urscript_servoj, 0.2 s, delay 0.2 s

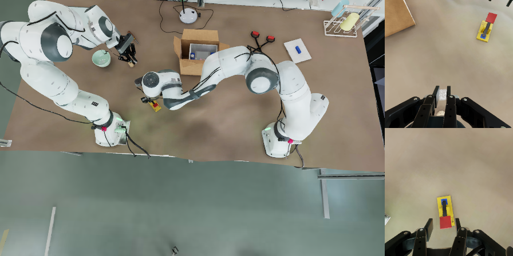R joints 54 52 40 -77 -48 125 72, 138 246 114, 16 18 -97, 56 -82 -5, 46. L joints -15 0 8 -146 -32 130 135, 386 398 115, -22 -40 -89, -89 46 2, 17. Camera -317 -10 1201, 26 1 -97, 6 -100 1
servoj([0.9427, 0.9072, 0.6957, -1.3450, -0.8377, 2.1807, 1.2592]) # right
rq_move(123) # right
servoj([-0.2536, -0.0028, 0.1348, -2.5449, -0.5621, 2.2642, 2.3529]) # left
rq_move(205) # left

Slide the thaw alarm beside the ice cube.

servoj([0.9988, 0.9933, 0.6713, -1.2452, -0.8677, 2.1464, 1.1385]) # right
rq_move(122) # right
servoj([-0.2719, 0.0031, 0.1191, -2.6051, -0.5962, 2.3194, 2.4339]) # left
rq_move(255) # left
